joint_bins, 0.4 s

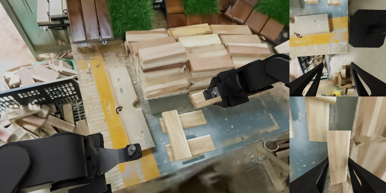R joints -73 18 102 -37 -25 52 12, 604 -173 53, 21 16 -97, 97 13 23, 48. L joints 59 -41 -71 77 58 -55 -66, 452 207 115, 0 -20 -98, -100 -2 0, 72. Camera 392 173 583, 41 -21 -89, -23 -97 12

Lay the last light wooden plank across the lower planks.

128 127 128 129 129 129 127 89 128 128 128 128 128 128 128 184
